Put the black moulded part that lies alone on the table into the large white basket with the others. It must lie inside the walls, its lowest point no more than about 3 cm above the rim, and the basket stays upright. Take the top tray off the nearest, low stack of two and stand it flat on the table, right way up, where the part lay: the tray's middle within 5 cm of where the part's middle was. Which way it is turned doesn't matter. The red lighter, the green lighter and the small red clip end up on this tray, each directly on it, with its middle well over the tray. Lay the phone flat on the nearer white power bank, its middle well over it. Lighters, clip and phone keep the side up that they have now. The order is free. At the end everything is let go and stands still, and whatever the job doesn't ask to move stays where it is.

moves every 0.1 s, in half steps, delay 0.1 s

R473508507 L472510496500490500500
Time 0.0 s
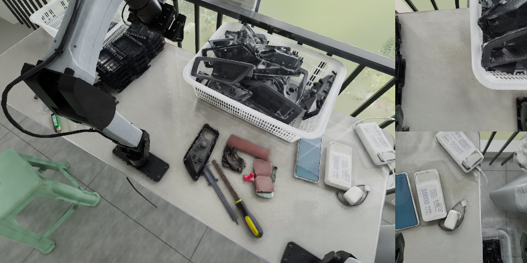C562 R630606283527588538584497446098 L478602381523589539583503445098

R444516516 L445520492499478498500
R441512515504500498500 L442516491503476497500
R440504512508506494500 L442506489508476494500
R435506511508508494500 L437508489508474494500
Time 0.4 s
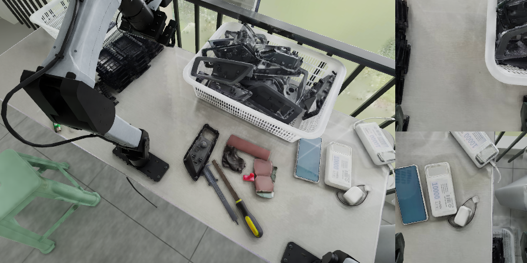C562 R621610286525589538587497450098 L470607380518590540589502455098

R425512513507508495500 L430516488507472495500
R451506507505512496500 L453508491505480496500
R456506507506514498500 L455510490506482493500
R449508512507512495500 L447514492506478493500
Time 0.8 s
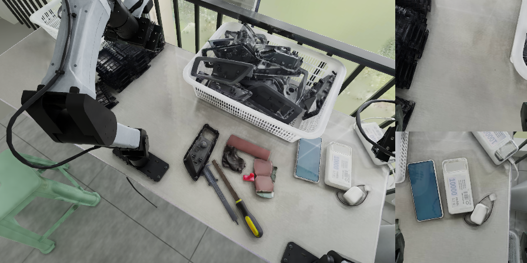C562 R609613289525589539587497451098 L459610378512590542596501470098

R433514515507510497500 L436520487507474495500
R456506507509512496500 L458510491507484497500
R458504509509514496500 L458512491507486497500
R450506514509514496500 L449516493509482496500
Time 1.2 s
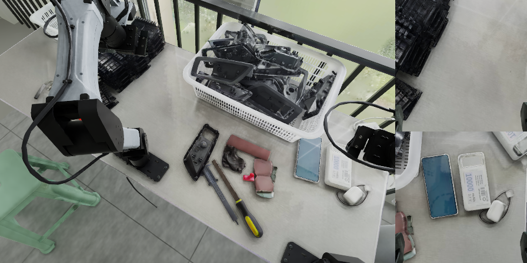C562 R598617292525589539588496452098 L449615376506589544599500486098

R434512518509512496500 L440522490507478495500
R458508513509514496500 L459514491507486497500
R459512517507514497500 L461514494507486497500
R450514521507512497500 L452520494507484497500
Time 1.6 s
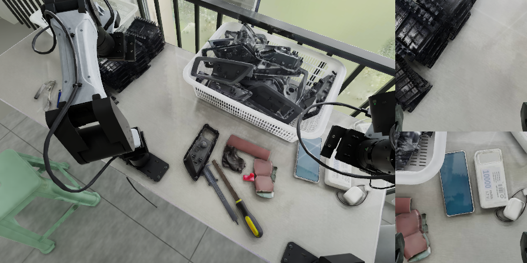C562 R587619294526587541588496452098 L440620375501589545600499500098

R434522525507510497500 L441526492507478497500
R456516518506512498500 L461518494508486499500
R458514519507514497500 L463518494508486499500
R448514521509512496500 L455522495508482499500
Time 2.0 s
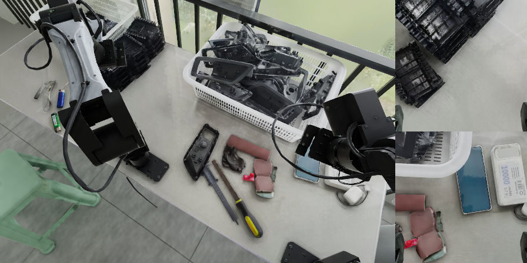C562 R576623297527587541588496452098 L431625373496589546599498514098

R433518526507508497500 L443532493508476499500
R455512521507510497500 L461524494506484500500
R453508523510510498500 L465528495506484498500
R444506527513510499500 L458534498508480499500
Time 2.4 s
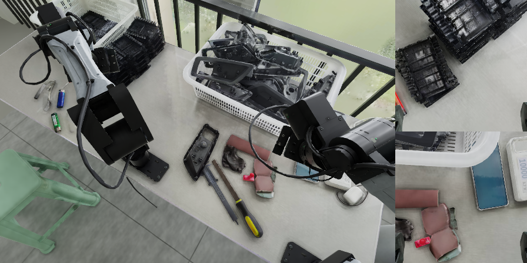C562 R566628299528587541587494452098 L422631372489588546596498526098

R429510531513508499500 L451544496507474497500
R448500530513508499500 L466532497505480496500
R446492533515508500500 L471538497505478496500
R437492537516506502500 L466550501506474498500
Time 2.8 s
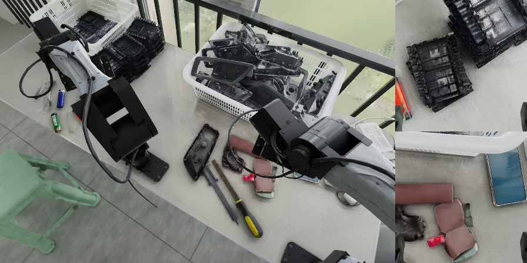C562 R557633301530587540587492452098 L416638372484587547593497536098

R421500539516506502500 L462564496503468497500
R441496531513506501500 L470548495500474496500
R441496531514506503500 L476548495500474496500
R435496536516506502500 L477552501504472498500
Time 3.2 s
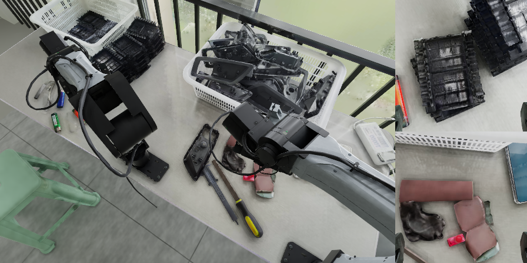C562 R546637305531586541587492451098 L411648372479586546587496548098

R421504539514504503500 L478564500503468497500
R439500531513504501500 L485550495500474496500
R439500531514504503500 L490540497499482498500
R432498534514504503500 L493534503502490499500
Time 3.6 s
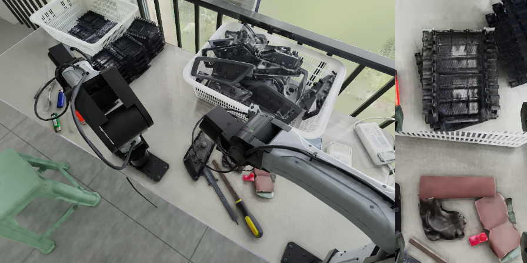C562 R536641308532585543587492451098 L408657372474586544580494559098

R418508538514504503500 L496540506
R439506530512504502500 L499532503
R440506529512504502500 L501516502
R431504533514502503500 L500502504
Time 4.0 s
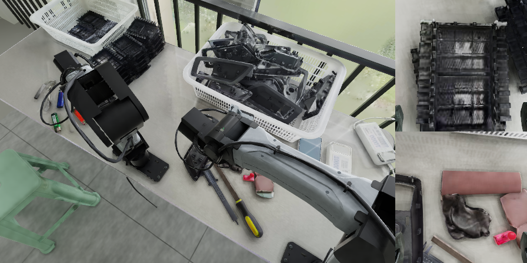C562 R525646311532584544587493451098 L408663372474586543579493561098

R421512535513502501500 L498498505
R441512524511502500500 L500498504
R448514526511502500500 L500498504
R452514526512502502500 L500498504
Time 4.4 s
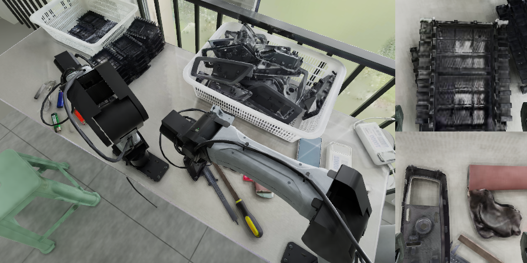C562 R515651315531583545587494451098 L408663372474586543579493561098

R452516526512502502500 L500498504
R456516520511502500500 L500498504
R469502519512502502500 L500498504
R478490515512502502500
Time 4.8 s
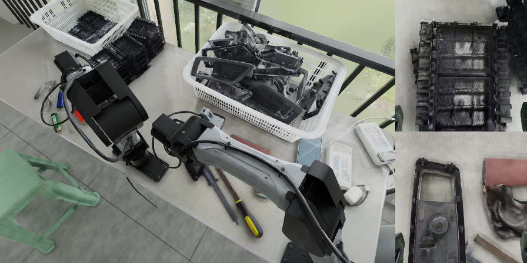C562 R510656316533583546587492451098 L408663373473586544579493561098

R485482515510502503500
R487482516510502503500
R488486513510502503500
R489488511509502501500
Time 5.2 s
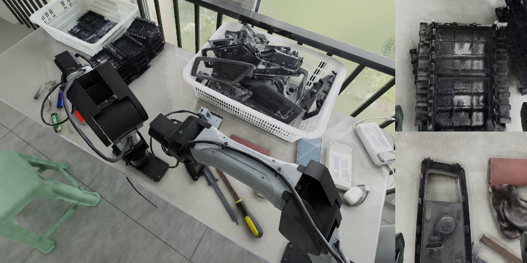C562 R509656317532583546587494451098 L408663373473586544579493561098

R491488510509500501500
R491488510509500501500
R491488510506500500500
R493488509506500500500
R491488510507500501500
R491488510509500501500
R493488509506500500500
R493488509506500500500
R493488509506500500500
R491488510507500501500
R491488510509500501500
R493488509506500500500
R493488509506500500500
R493488509506500500500
R491488510508500499500
R491488510509500501500
R491488510507500501500
R493488509506500500500
R493488509506500500500
R493488509506500500500
R491488510507500501500
R491488510507500501500
R493490509506500500500
R493490509506500500500
R493490509506500500500
R494492507506500500500
R494492507
R495494504
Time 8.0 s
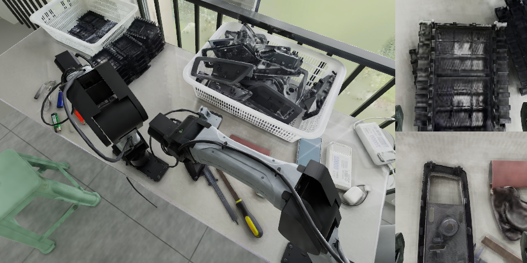C562 R508655318532582548587495451098 L408663373473586544579493561098

R493494505
R493494505
R486514508 L500498506502500504500
R478532509504500500500 L500496515504500505500
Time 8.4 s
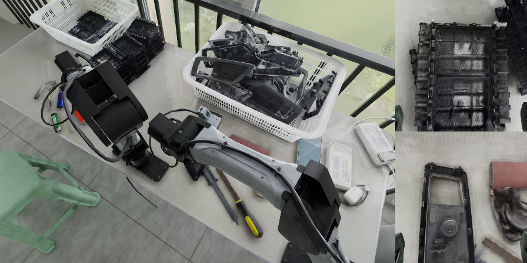C562 R508655318532582548587495451098 L408662373473585544579494561098

R474544511 L500502511501498502500
R476544510506500500500 L503512501
R484536509507500501500 L501520497494498496500
R492530506 L501526497493498494500
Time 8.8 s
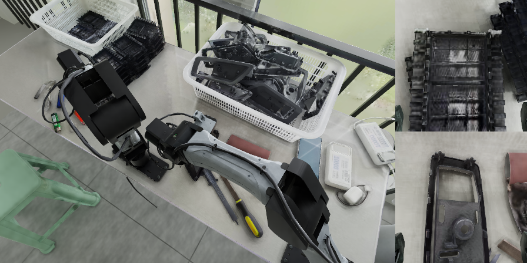C562 R504663320530581550587498451098 L408663375472585545579494561098

R503534501 L503532497491500493500
R506540498 L501528497491500495500
R506540498498502494500 L501522497494500496500
R507538497498502494500 L499512498
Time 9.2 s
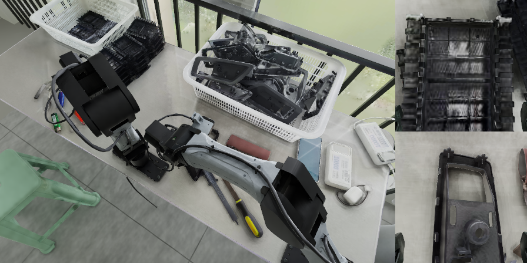C562 R503666321530581551587499451098 L408668375475588540579494562098

R506532498 L499504498
R506530498
R507530497
R507534497
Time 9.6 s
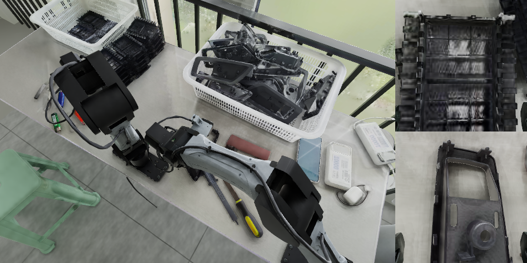C562 R502669321530581551587499451098 L408668375475588540579494562098

R507528497
R509522496
R509516496
R509514496
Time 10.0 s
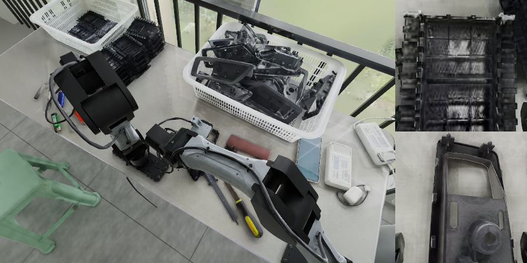C562 R502671321530581551587498451098 L408668375475588540579494562098

R509514496
R509514496
R509514496
R507510497
R504506498
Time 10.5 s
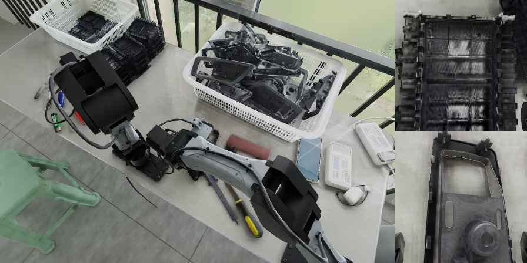C562 R503672321531581550587497451098 L408668375475588540579494562098

R502504499
hold
hold
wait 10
R500500500500498500460 L502502499500500500460
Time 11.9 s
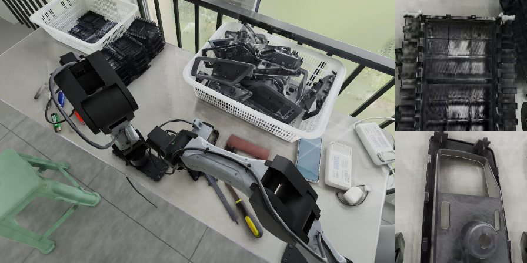C562 R503673321532580550587497450098 L408668375475588540579494562098

R500500500500500500460 L502502499500500500460
R500498500500500500460 L502502499499500498460
R500498500500498500460 L500502500499500498460
R500498500500498500460 L500502500500500500460
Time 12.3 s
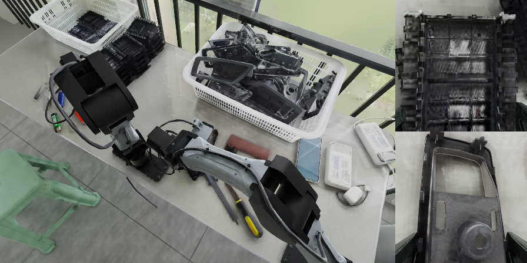C562 R503673321532580551587497450073 L408668375475588540579494562088

R500498500499500498460
R499478498 L499496498
R500456500 L498492496
R496426502 L498486496
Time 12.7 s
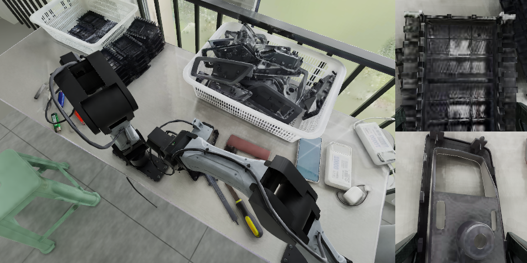C562 R505672319534580549587493450073 L408668375475588540579494562088

R492400506506502508490 L498482494
R490406508506502510490 L495480498
R500396504509502511490 L493478499
R509380501510504513490 L491476499
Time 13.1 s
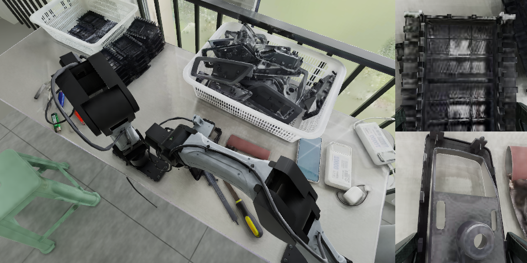C562 R506666319537580547586489450073 L409668374476589539578494562088

R518362497511504515490 L491474499
R509370505514504518490 L491474504
R520374501514504518490 L489470505
R536384494512506514490 L487468505504504505490
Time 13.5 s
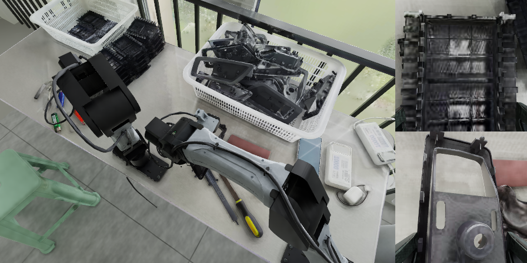C562 R509656317537580547586490450073 L409667373477590538578494562088

R553382487510506513490 L487464505504504505490
R548402491509506511490 L487464510506504504490
R558414489508506510490 L487460510509506505490
R569424483505506507490 L486456512509508505490
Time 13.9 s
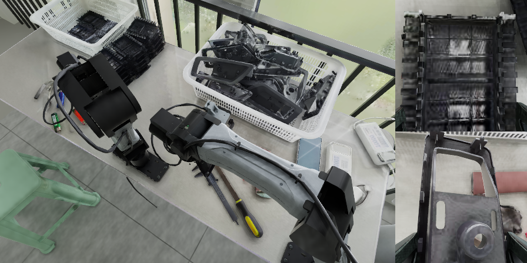C562 R514643315535580549585495448073 L409667371478591536579495561088

R581418477504506505490 L486452512509512507490
R565422484507504506490 L485454517512510508490
R567426485507504506490 L487454516512510508490
R576432484504504505490 L488454513511512506490
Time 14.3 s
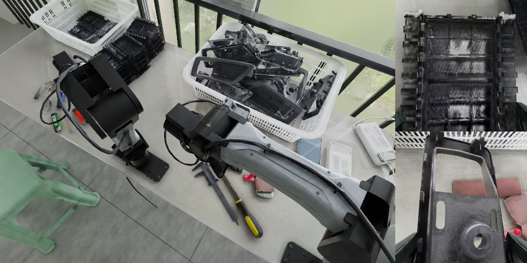C562 R523636311535580549584497445073 L409665370479591537581495559088

R590430482 L486452512510512504490
R571436488504502505490 L485452517511510506490
R572438496 L487452516511510506490
R578446505503500501490 L488452513509512507490
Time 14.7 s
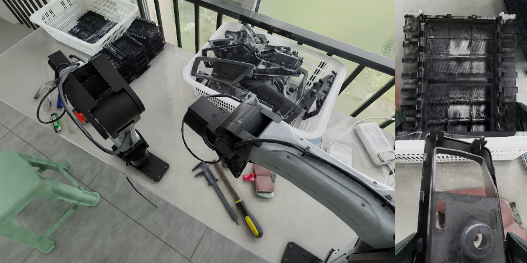C562 R534630310536580548582498443073 L408663369481591537583494556088

R591446510 L487452512509512507490
R569450504 L487454516512510508490
R564452515502498504490 L488454513512510508490
R565458527 L490452513511512506490
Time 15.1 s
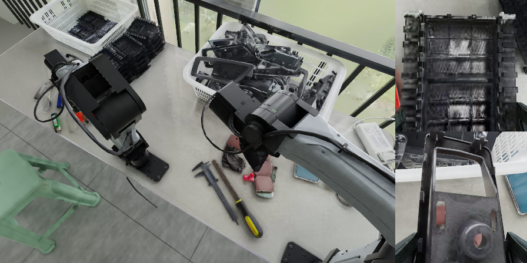C562 R546625313539579547580496440073 L408662369483591538585494553088

R576458538502500506490 L489450511511512506490
R556458525504496505490 L488452513512510508490
R549456530505494507490 L488452513512510508490
R549456540505494507490 L490452513511512506490
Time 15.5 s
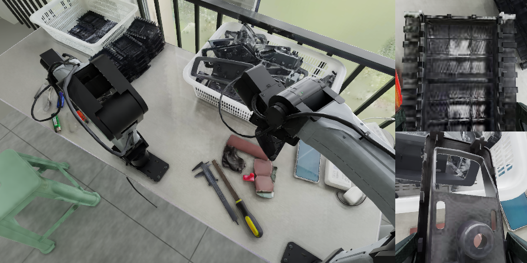C562 R556625319541579545578494438073 L408660368484591539587494549088

R559456554505496507490 L489450511511512506490
R542456545506496508490 L490454513512512508490
R535468553505494507490 L490454513512512508490
R534476562502494506490 L491452510511512506490
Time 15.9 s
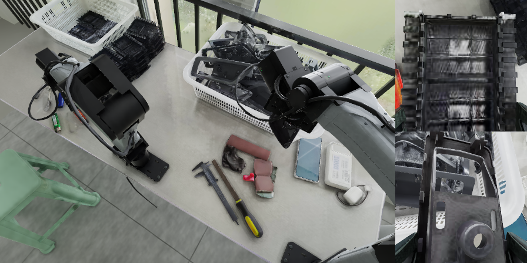C562 R565622327542579545577496436073 L408658367486591540589493546088

R541478574502496506490 L491450510511512506490
R532476556504494505490 L490452513512510508490
R530476557504494505490 L492454512512510508490
R530474563505494507490 L492454508509512507490
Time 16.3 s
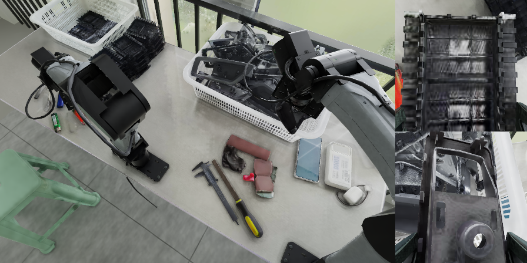C562 R571623337542579544576495435073 L408656367488591540590493542088

R540474577507498506490 L492452508509512507490
R532478558504496505490 L491454510512510508490
R531480559504496505490 L493456509512510508490
R533480564507496506490 L496454506512512508490
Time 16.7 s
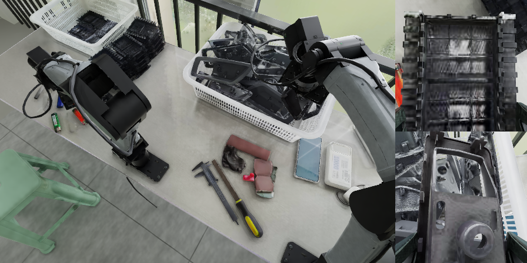C562 R577623347543579544575496434073 L408654365490591541592493539088

R542484571504498505490 L496452506512512508490
R536486550 L495454509512512508490
R532490552504496505490 L506456504512516508490
R534492557506496504490 L518458497511522506490
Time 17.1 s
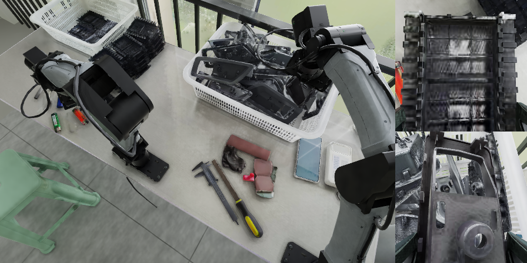C562 R583625358543579543574496432073 L409652364492591541593492535088

R541496568506498504490 L527456491512528508490
R535498548 L518460497512524508490
R529514544504496505490 L530464500514530507490
R526524541506496504490 L547468498511536506490
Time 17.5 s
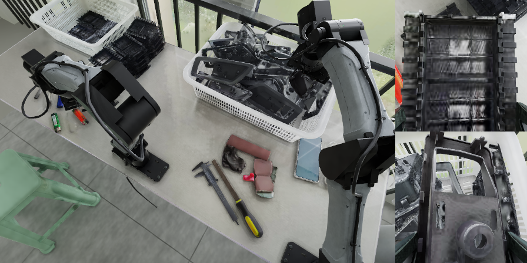C562 R589630367544579541572495431073 L414650361497591542597492525088

R526524541507496506490 L551470498511538506490
R520536522 L565474499513544505490
R511548511 L579478498512550504490
R502528495497496503490 L565484501510542503490
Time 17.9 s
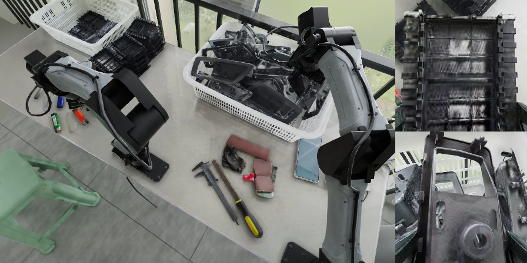C562 R592643373545579541572496431073 L422647358504590543599492506088

R503492490504496505490 L570488502510544503490
R502472499515496505490 L581490497508546499490
R503470497512496504490 L568490498508538499490
R503464492508496503490 L569488500509540501490
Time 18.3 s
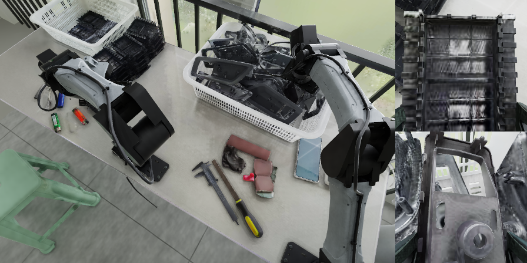C562 R592649373544580541572496431073 L431646357512590543599493488088

R502458495506496504490 L581490497508544499490
R502456495506496504490 L568492498507536497490
R503456497506496504490 L569492495507536497490
R503456497506496504490 L581492493505542496490
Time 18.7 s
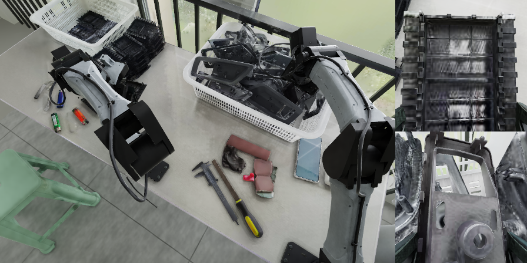C562 R592650372544580541572496431073 L441645357520589540594494466088

R503456497508496503490 L569492493505534496490
R503456497506496504490 L570494491505534496490
R502456495506496504490 L578496485502536495490
R503456497506496504490 L566496486501528493490
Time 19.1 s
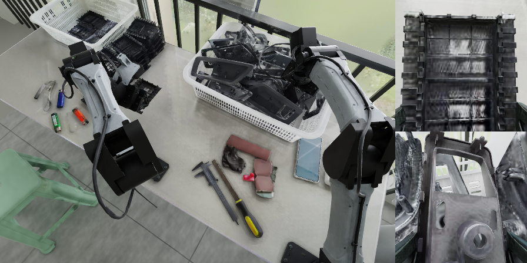C562 R592650372544580541572496431073 L451645356527589536585495447088

R503456497506496504490 L565498480500526494490
R503456497506496504490 L574500476498532494490
R503456497506496504490 L558502478498526494490
R503456497506496504490 L557502476498524494490
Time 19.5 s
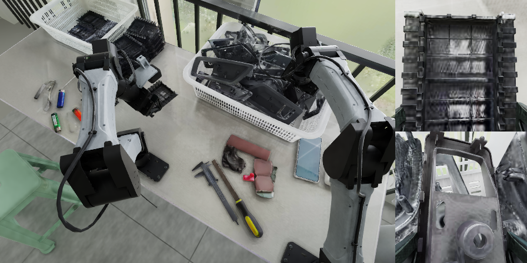C562 R592650372544580541572496431073 L462644353535589530572495431088

R501456497508496503490 L566504471498530496490
R503458501510498503490 L553502476500524496490
R503468501507498501490 L551504471498522496490
R503486501 L558508463499528498490
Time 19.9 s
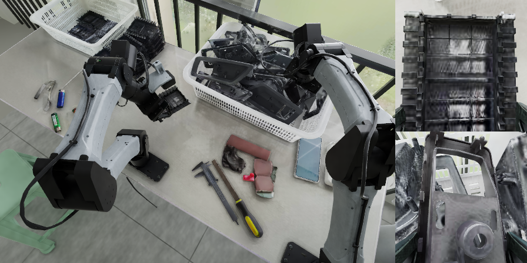C562 R592646372543579543573498432073 L471645349541588523557495418088

R503494501 L547506468498522496490
R503494501 L542510461498522496490
R503494501 L546514453498528496490
R503494501 L537512459498524496490
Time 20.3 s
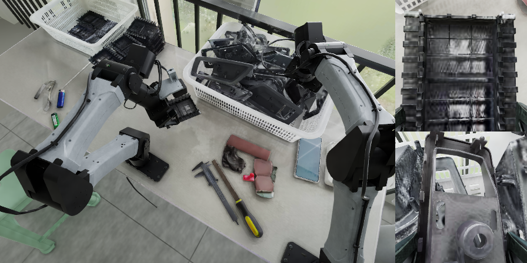C562 R592645372542579544573498432073 L481647342545588514538495407088

R503494501 L535518458497524499490
R503494501 L540524451499530498490
R503494501 L533520458499522498490
R500494500 L525526466497520499490
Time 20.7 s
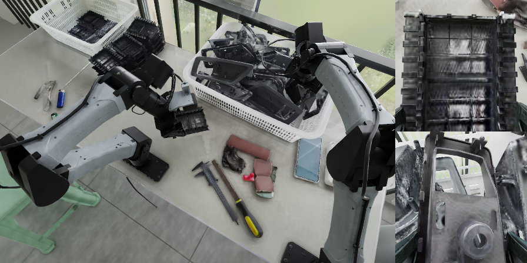C562 R592645372542580543573498432073 L487651335547588504519495402088

R500494500 L525530472499520498490
R500494500 L524536469497522499490
R500494500 L516528476496516500490
R500494500 L511526485496512500490
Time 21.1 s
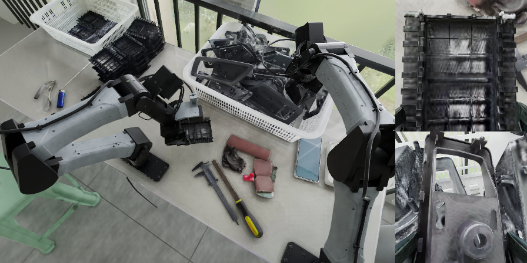C562 R592645372542580544573498432073 L490656331547588499508495400088

R501494502 L511524489497512499490
R499494503 L510524487497514497490
R499494503 L508518488498514496490
R499494503 L508516488498514496490
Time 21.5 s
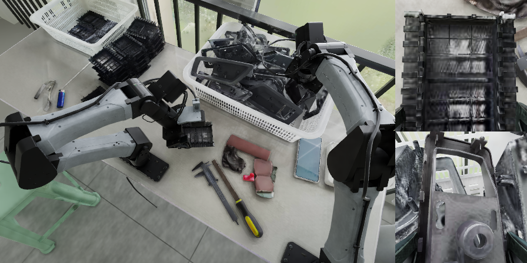C562 R592645372542580544573498432073 L491660331546589497504495400088

R499494503 L511514489498514496490
R499494503 L510516487497516497490
R499494503 L509514485496516495490
R499494503 L507508486498512494490
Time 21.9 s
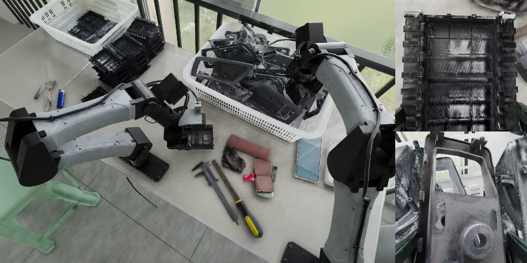C562 R592645372542580544573498432073 L492663331545589495500494400088

R499494503 L506502489498508494490
R499494503 L507498491498506494490
R501494502 L508496492498506494490
R501494502 L508496492498506494490
R499494503 L508496492498506494490
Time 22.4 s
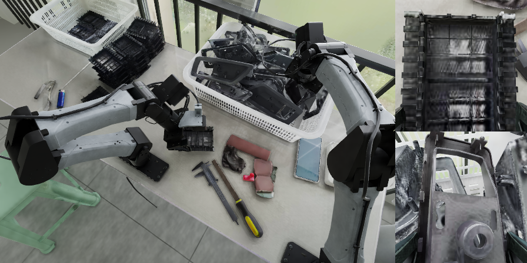C562 R592645372542580544573498432073 L492663330545589494498494400088

R499494503 L508496492498506494490
R499494503 L508496492498504494490
R501494502 L504498494
R501494502 L504498494
